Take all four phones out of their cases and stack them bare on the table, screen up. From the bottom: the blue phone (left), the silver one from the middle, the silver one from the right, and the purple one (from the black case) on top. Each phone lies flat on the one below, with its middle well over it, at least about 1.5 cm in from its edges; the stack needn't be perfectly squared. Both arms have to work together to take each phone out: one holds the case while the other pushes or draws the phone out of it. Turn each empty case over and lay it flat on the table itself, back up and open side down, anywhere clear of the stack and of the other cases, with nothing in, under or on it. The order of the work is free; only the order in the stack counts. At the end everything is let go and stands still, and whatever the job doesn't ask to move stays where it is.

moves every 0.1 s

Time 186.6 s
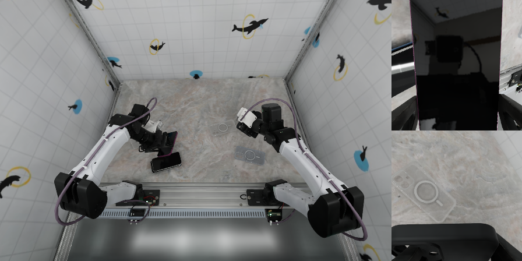C560 R549674360469568567552454572052 L460679329552585499585448500071

R533548479469499476490 L493507508523524504490
R532548477467498477490 L493506508522524505490
R532546475466497477490 L493507508522524505490
R530544472465496478490 L496507506521525505490
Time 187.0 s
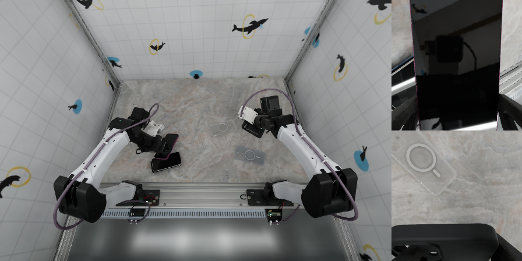C560 R556680362482581555546457578052 L458682328548588501585453478071

R530543469464495479490 L498507504521527505490
R530542468463495481490 L498507505520528505490
R531541466462494482490 L497507506520528505490
R530539464460493483490 L496508506519527505490
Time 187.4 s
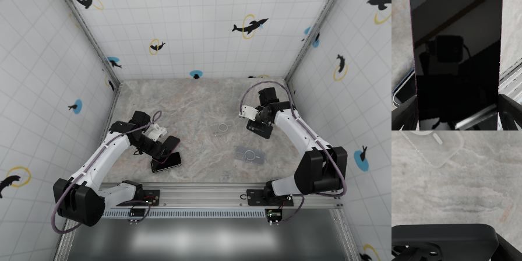C560 R565686364496593535538469587052 L455686326543590502579464450071

R529536462459492483490 L496508506519527505490
R528533461459492484490 L496507506519527505490
R527531459458491486490 L496507507518527505490
R527531459458491487490 L495507507518527505490
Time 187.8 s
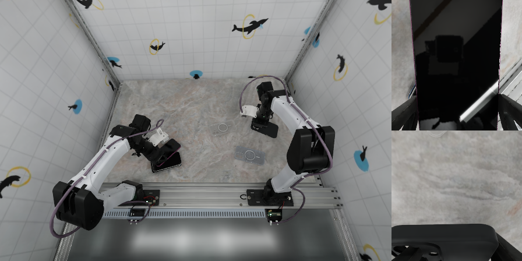C560 R571691366507599516531483594052 L453689324538593502567475430071

R526530461458491488490 L495507506517527505490
R521534467465492491490 L495508506516527506490
R516537472471494493490 L495508506516527506490
R511544463474495495490 L496508507515527506490
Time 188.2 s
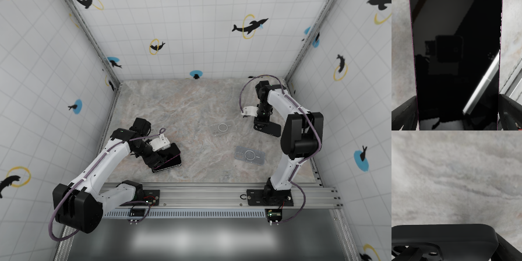C560 R576699369513599501526495596052 L450693322533594503550486415071

R508549458476497497490 L496507507515527506490
R506547456478497498490 L497508509515525505490
R505545455478498498490 L498511510514523504490
R504537457479497498490 L500521510510517503490
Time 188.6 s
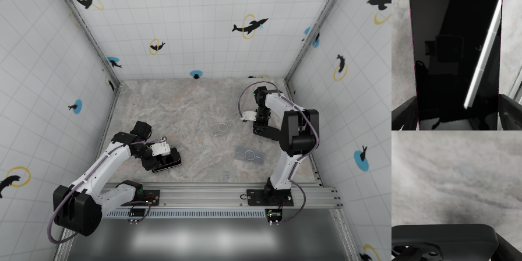C560 R577707367514599497526499597052 L448697321528596504532495405071

R504532458479497498490 L502528511506512502490
R504527458479498498490 L504521512505508500490
R504524457479498498490 L504519512504505499490
R504522456478498498490 L504516510504504499490
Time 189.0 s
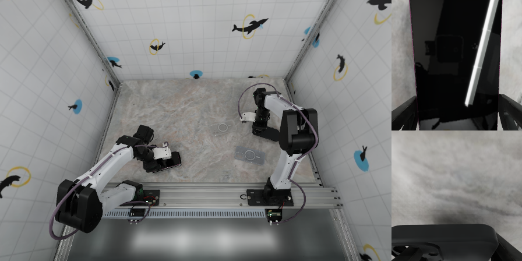C560 R577709367514599498526499597052 L448703321527596503526496404071

R504521455478498498490 L504516507503503499490
R504520455478498498490 L503513505502503499490
R504520455478498498490 L502509505501503500490
R504520455478498498490 L501507504
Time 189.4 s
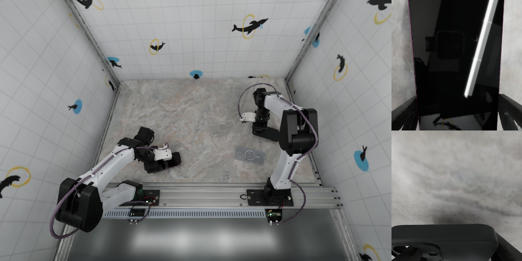C560 R577709367514599498526499597052 L448706321528596504526497403071

R503518460481498498490 L501505503500502500490
R502516464483498498490 L501503504
R501511470486498498490 L501502504500501500490
R500510473487498499490 L501501504
R499509476488498499490 L501500504500500499490
R499508478490499499490 L501499504
R498506481491499499490 L502498505
R498505483492499499490 L502498505501499498490
R498505482492499499490 L502498505
R499506482491499499490 L502498505
R499506482491499499490 L502498505
R499506481491499499490 L503498505
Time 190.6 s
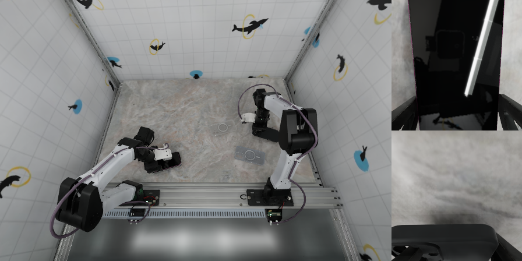C560 R577710367514599497525500597052 L448707321528596504526496404071

R499505481491499499490 L503498505
R500506481491499499490 L503498504
R500506481491499499490 L503498504
R499505481491499499490 L503498504
R499506481491499499490 L503498504
R499506481491499499490 L503498504
R499506481491499499490 L503498504
R499506481491499499490 L503498503
R499506481491499499490 L503498503
R500505482492499499490 L503498503
R500505483492499499490 L502498503
R500505483492499499490 L503498503
R500505483492499499490 L503498503
R499505483492499499490 L503498503
R499505483492499499490 L503498503
R500505483492499499490 L503498503
R500505483492500499490 L503498503
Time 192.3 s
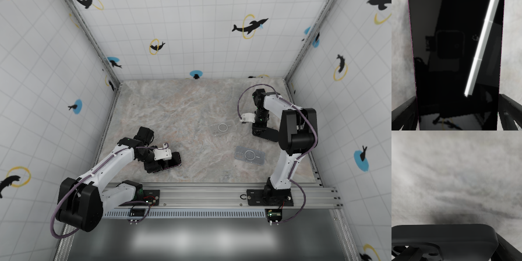C560 R577710367515599497525499597052 L448707321528596504527496404071

R501505483492500499490 L503498503
R500505483492500500490 L502498503
R500505483492500500490 L502498503
R500505483492500500490 L501498503
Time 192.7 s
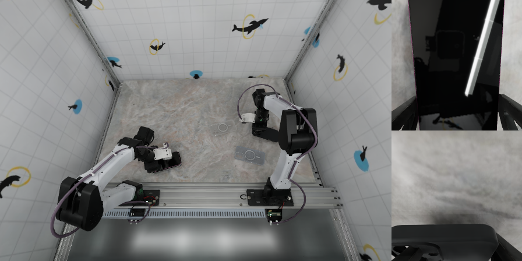C560 R577710366515599497525500597052 L448706321529596504526496404071

R500505483492500500490 L501498502
R500505483492500500490 L501499502
R500504484492500500490 L501499502
R500504486493500500490 L501499502
R501504487494501500490 L501499502
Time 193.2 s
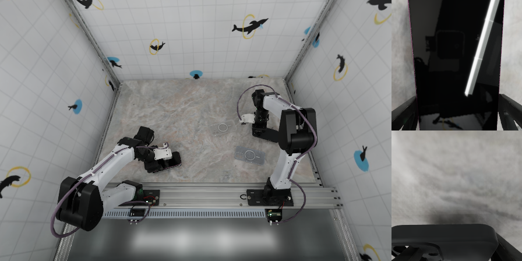C560 R577710365516599495524501597052 L448706322529596504526496404071

R501503488495501500490 L501499502
R501503489495501500490 L501499501
R501503490496502501490
R501503491496502501490
